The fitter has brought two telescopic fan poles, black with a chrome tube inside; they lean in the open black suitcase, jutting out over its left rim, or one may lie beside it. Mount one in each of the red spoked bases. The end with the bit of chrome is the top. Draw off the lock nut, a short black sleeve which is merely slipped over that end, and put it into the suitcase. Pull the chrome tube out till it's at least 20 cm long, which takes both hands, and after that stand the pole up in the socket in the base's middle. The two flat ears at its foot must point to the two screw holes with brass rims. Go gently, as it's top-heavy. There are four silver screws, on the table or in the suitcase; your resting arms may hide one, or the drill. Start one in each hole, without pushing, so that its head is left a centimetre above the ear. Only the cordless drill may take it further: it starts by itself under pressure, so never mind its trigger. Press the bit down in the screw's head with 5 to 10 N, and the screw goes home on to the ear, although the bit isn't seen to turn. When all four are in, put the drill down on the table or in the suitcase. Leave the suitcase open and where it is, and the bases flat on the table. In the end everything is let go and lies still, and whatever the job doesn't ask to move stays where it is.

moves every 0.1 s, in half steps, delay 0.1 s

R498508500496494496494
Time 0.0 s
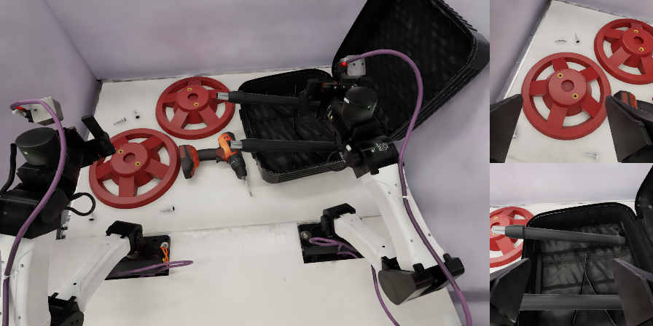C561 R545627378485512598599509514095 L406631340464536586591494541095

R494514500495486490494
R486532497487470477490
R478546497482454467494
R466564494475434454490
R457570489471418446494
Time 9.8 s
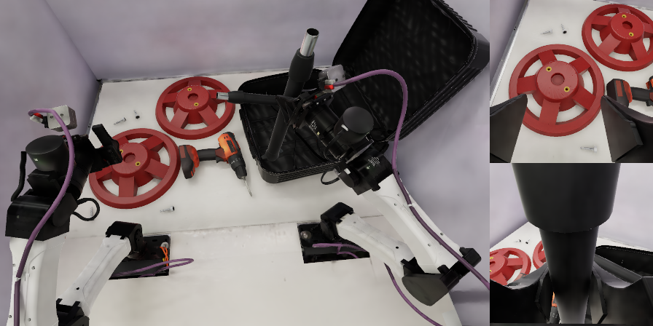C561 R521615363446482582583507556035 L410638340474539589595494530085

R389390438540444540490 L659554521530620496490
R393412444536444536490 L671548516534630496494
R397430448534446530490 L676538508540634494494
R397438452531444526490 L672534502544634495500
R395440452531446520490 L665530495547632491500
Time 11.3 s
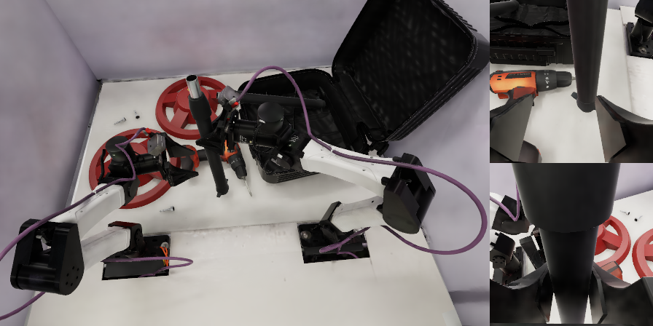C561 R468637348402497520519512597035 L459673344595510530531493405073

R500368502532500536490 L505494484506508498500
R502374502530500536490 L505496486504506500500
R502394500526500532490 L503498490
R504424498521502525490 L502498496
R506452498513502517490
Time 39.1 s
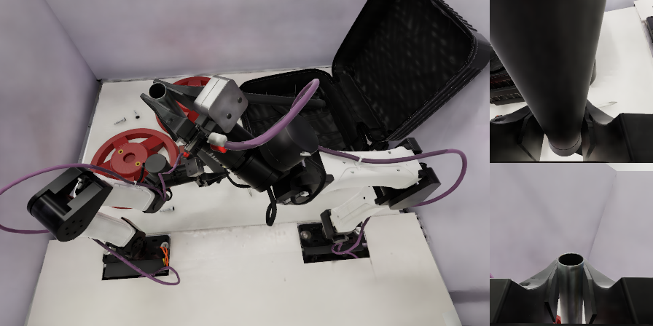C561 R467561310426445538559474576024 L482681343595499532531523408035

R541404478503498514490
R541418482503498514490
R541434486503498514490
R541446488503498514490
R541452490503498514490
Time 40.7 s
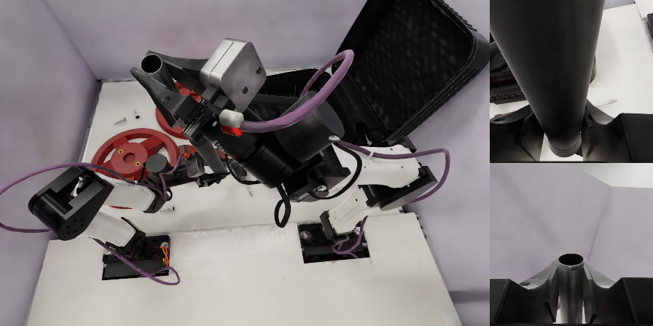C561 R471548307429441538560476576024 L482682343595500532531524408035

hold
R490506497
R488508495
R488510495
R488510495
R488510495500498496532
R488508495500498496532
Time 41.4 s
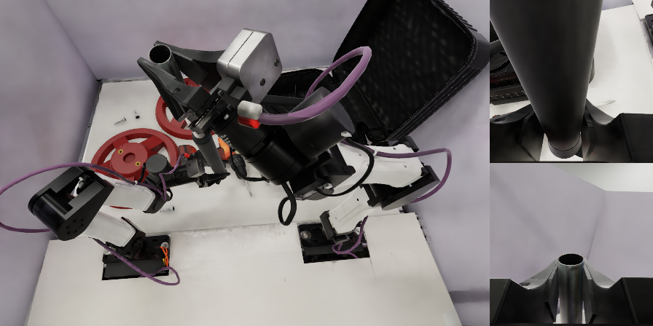C561 R474546307431439538562478576024 L483682343595500531531523408035

R488510495500498496530
R476530499499500486500 L502490496
R458550500499502476500 L504480494508506494490
R450556497499502474500 L504476494510506495490
R452554497499504474500 L504478492510506495490
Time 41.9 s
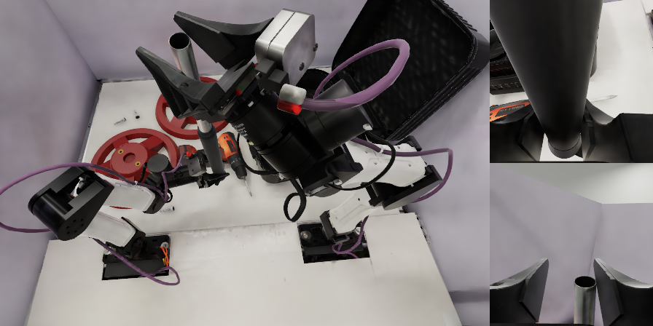C561 R479540307436432536561484577054 L482684344594504535534520408035

R464556494499504478500 L504478494510506495490
R476558491499504480500 L504480496508506494490
R509562486499504486500 L502484496506504496490
R549554485496504494500 L502490500
R592556503490508499505 L497498512
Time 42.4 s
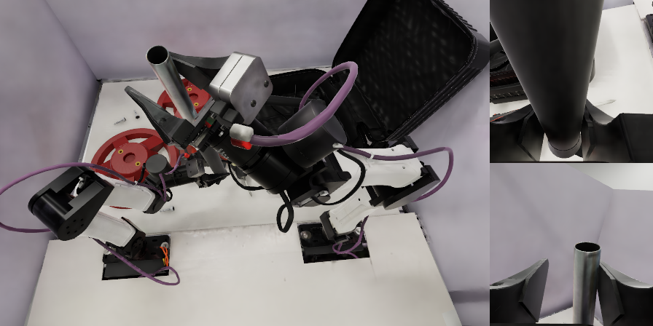C561 R472552304427441535558474577054 L482682343595500532531523408035

R619554523484512503505 L493500522496494500490
R625566555476520501506 L485500543492490500490
R620578577468526498500 L483498557488488497490
R611594593464530492500 L479496579486486495490
R601608596461530488500 L475494593484484493490
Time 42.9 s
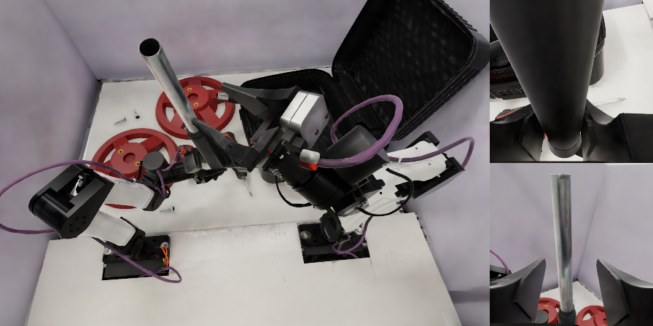C561 R490566308427448544561479576061 L480681348593499536535522409035

R595616596457530485500 L472492597482484493490
R591624597457532482500 L470488596484484491490
R587630595457534480505 L473486595484486491490
R583638591459532478505 L473490595484486493490
R583640589459532478505 L472494597482484493490
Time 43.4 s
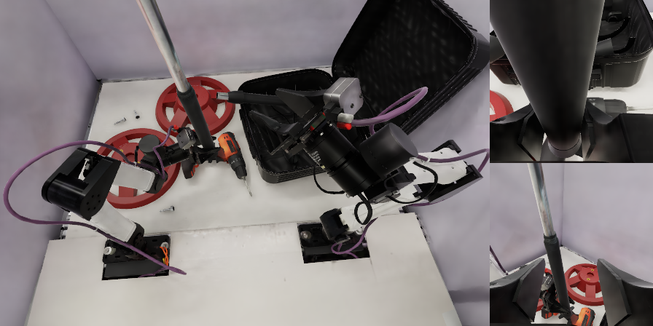C561 R509583327434465567573493568064 L473680366588499548547513413035

R577648587459532474500 L470496598480484493490
R576650580457530474500 L470500598478484495490
R570652572457524476500 L470506600476482497490
R569654562455518477500 L468508600474482497490
R567652554453514481500 L468510600474480497490
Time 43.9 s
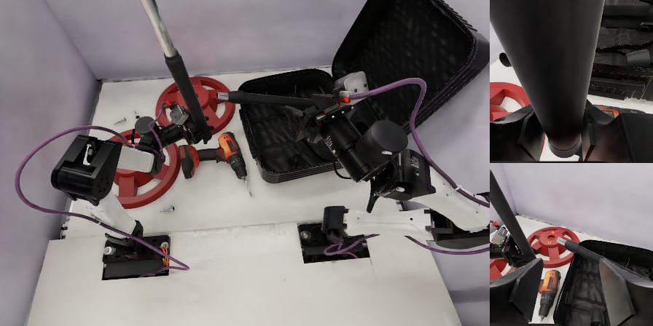C561 R528605348456488589590497544067 L468676384582498557557506418035

R560634537457506487500 L464512602474480497490
R547616523460498492500 L462512602472478496490
R524584507470488498500 L462510604474476497490
R506556498480484501500 L460508606474476497490
R486526491492480502500 L460506608476476495490
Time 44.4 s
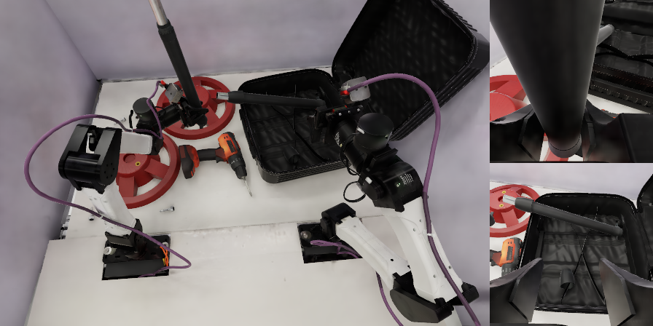C561 R544629360474515595596497526067 L462675402576501565565495424035

R480508491498484502500 L458506608478476495490
R484496493502488500500 L458506608478474495490
R494492498504494500500 L458504606480474493490
R496492498506496498500 L460498606482474493490
R498490500506498498500 L458496608484476493490
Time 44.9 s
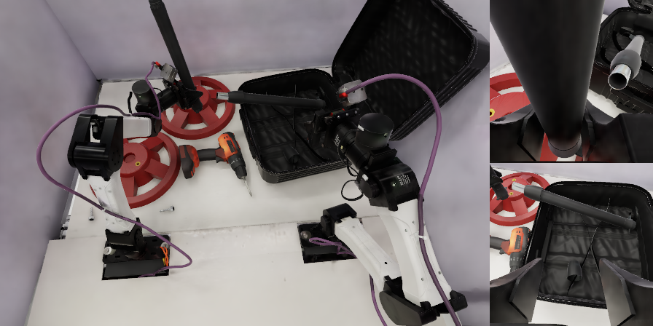C561 R542632359467519593594500533067 L456674420568506573573485434035

R500490500506498498500 L458496602486476493490
R502492502 L460498596488476493490
R502492502 L468508576490480495490
R502492504 L474514561494484498490
R502494504 L484518541498488500490
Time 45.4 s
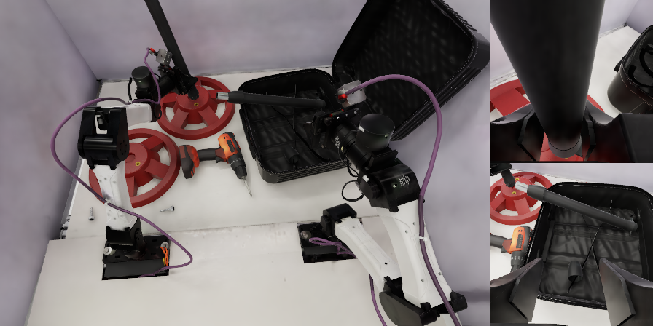C561 R541631358465518592594499535067 L450675437559509580579475445035

R502496504 L488518527502492502490
L491506520504494502490
L493494518508496504490
L493482518512496505490
L493478518512496505490
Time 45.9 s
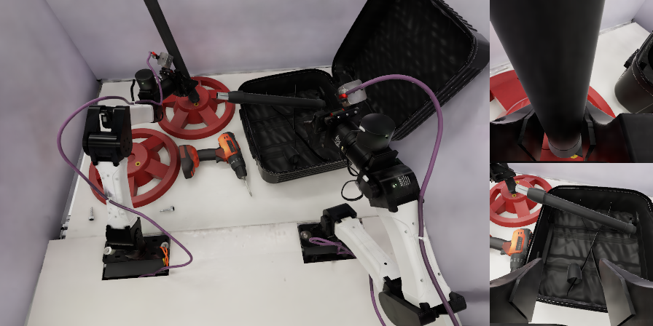C561 R541631358465517592594499535067 L449681439557513581580470448035

L493478518512496505490
L493478518512496505490
L493478518512496505490
L493478518512496505490
L493478516512496505490
L495480512512496505490
L496486506510498505490
L498490504508498504490
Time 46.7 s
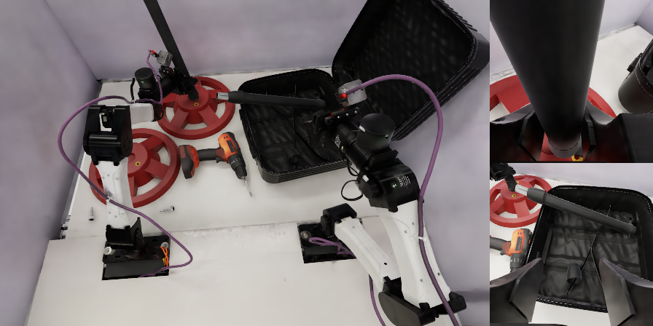C561 R541631359466517592594499535067 L448680441556511582581473449035

L500492502
L502494500
L502496498
L504496498
L504498498
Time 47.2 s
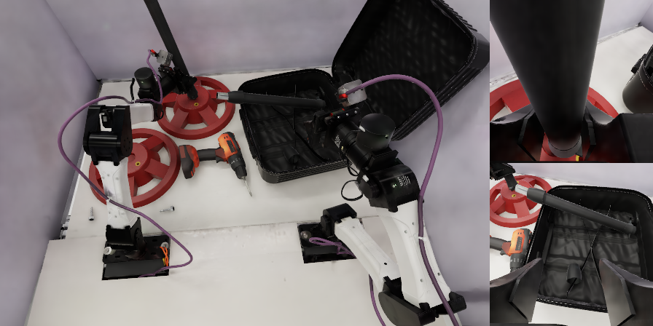C561 R541631359466517592594499535067 L448679441555510583582476449035

L502498498
hold
L502500498
L502504498498502498490
L502508500
L500514502496502496490
L504520502496504496490
L504526504494504496490
L504528502494506496490
L504526500492506496490
L504518498494506496490
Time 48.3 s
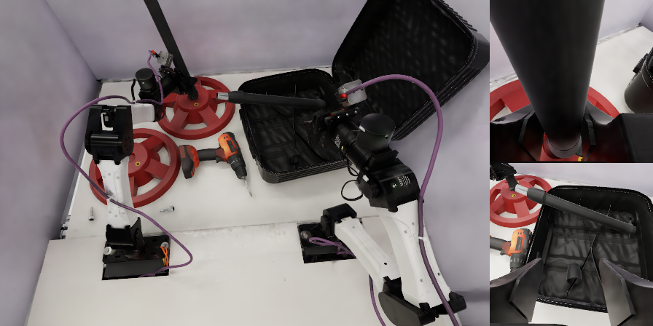C561 R541631359466517592594499535067 L448681442555510583582476449035

L502512498496504496490
L500508498496504496490
L500508498496504496490
L500510498496504496490
L500510500
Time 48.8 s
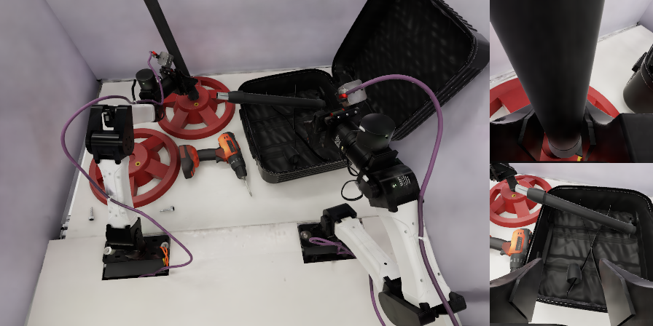C561 R541631359466517592594499535067 L448682442556510582581474448035

L500508500
L502506498
L502506498
L502506498
L502506498
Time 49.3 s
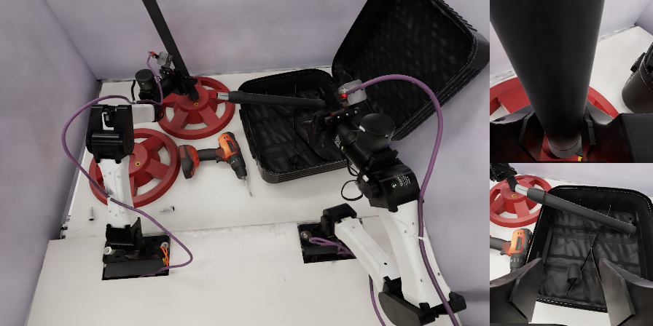C561 R542631359466517592594499535067 L448682442557509582580473447035

L502506498
L502506498
L502506498
L502506498
L502506498
L500506498
L500506498
L500506498
L500506498
L500506498
L500506500
L500506498
L500504498
L500504500
L498506500
L496506502
L492508504
L490508505
L485510509500500502490
L481512513
L479514515502498506490
L479516515503496510490
L485516511505496514490
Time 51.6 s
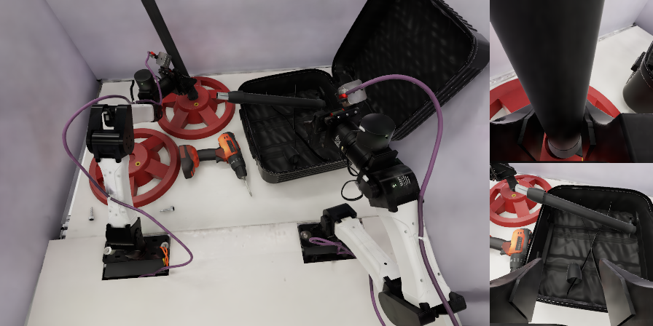C561 R542631359466517592594499535067 L447682443558508581580473446035

L494514506509498519490
L502512500511498519490
L506514498513496521490
L504514498511494519490
L502514496511492519490
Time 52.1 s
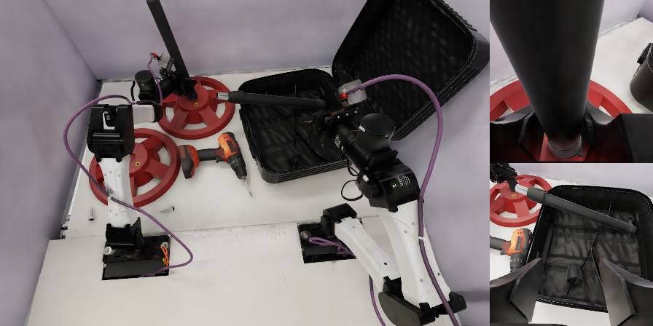C561 R542631359466517592594499535067 L447684443559508580580482443035

L502516496509490517490
L500514496507490514490
L500516498503488514490
L500516498501488512490
L498516500499488510490
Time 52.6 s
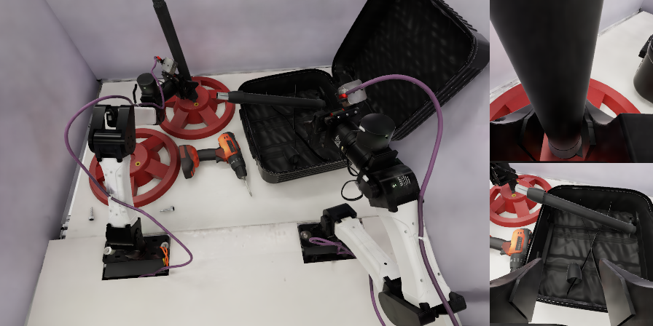C561 R542631359466517592594499535067 L449685441560506580580491441035

L498514502498488508490
L496514502496488506490
L496514504494488506490
L496514504494486506490
L496514504494486506490
L494514504494486506490
L494514504494486506490
L494514504494486506490
L494514504494486506490
L494514504494486506490
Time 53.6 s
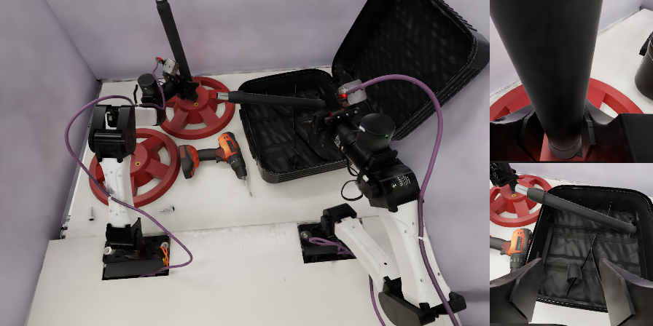C561 R542631359466517592594499535067 L449686441560505580580494440035

L494514504494486504490
L494514504494486504490
L494514504494486504490
L494514504494486504490
L494514502494486504490
L494514502494486504490
L492514500494486504490
L492514500492488504490
L492514498492488504490
L490514495492488504490
L490514495492488504490
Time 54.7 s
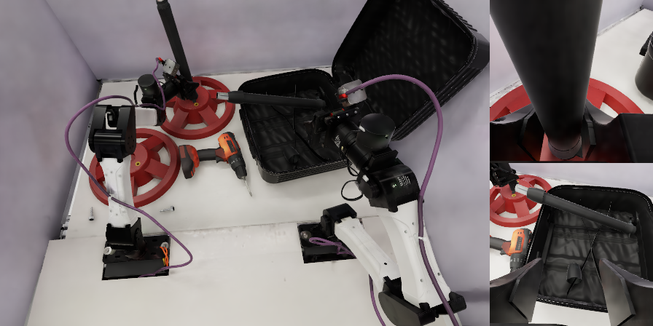C561 R542631359466517592594499535067 L449686441560505580580495440035

L490514495492488504490
L490514495490488503490
L490514495490488503490
L490514495490488503490
L490516495490488503490
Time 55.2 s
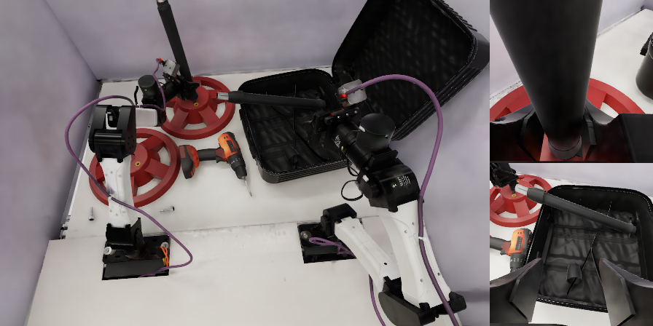C561 R542631359466517592594499535067 L449686441559504581581496441035

L490514495488490501490
L492514496488494501490
L494514498490498499490
L498514496490500499490
L498512496492502500490
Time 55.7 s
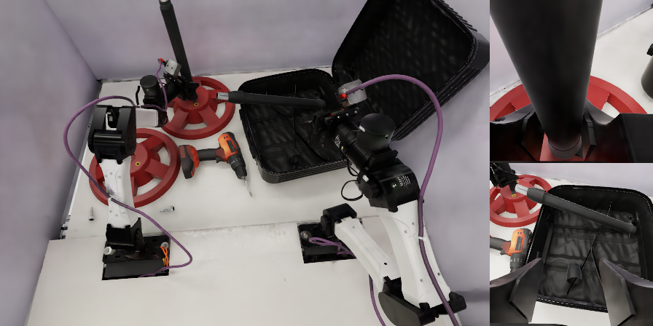C561 R542631359466517592594499535067 L449686441555506583584497445035

L498512496492502498490
L498512496494502498490
L498512496494502498490
L498512496494502500490
L498510498
L498510498
L498510498
L500508500
L500508500
L500506500
L500506500494502500528
L500506500494502500528
L500508500494502498527
